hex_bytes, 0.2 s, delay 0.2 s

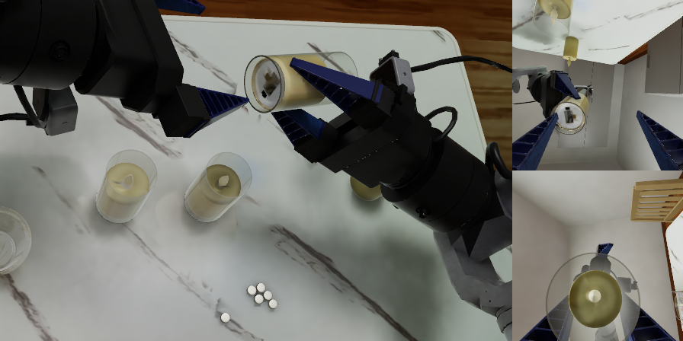R 195 491 285, -89 -20 40, -25 97 -7, 51. L 131 495 301, 83 50 26, -37 13 92, 103. Camera 716, 30 89 35, 95 -32 0

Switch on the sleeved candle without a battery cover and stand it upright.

7FB7F7801800800800EAF7EB805839800800800000
